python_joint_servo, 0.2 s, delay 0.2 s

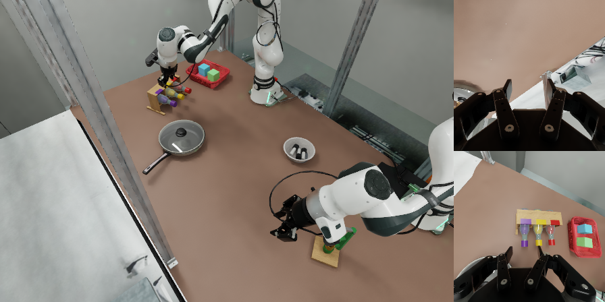R joints -20 4 9 -119 -28 121 70, 536 -714 250, -6 -39 -92, -91 -36 21, 65. L joints -6 14 -15 -103 -21 141 -132, 676 244 319, 30 -41 -86, 81 59 1, 59. Camera 1019 443 1100, -39 -52 -76, -80 61 0
right.servo_j([-0.350, 0.073, 0.161, -2.081, -0.481, 2.116, 1.230])
right.gripper.move(0.065)
left.servo_j([-0.098, 0.251, -0.268, -1.804, -0.361, 2.468, -2.300])
left.gripper.move(0.059)

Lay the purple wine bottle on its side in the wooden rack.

right.servo_j([-0.350, 0.069, 0.162, -2.082, -0.479, 2.113, 1.227])
right.gripper.move(0.064)
left.gripper.move(0.058)
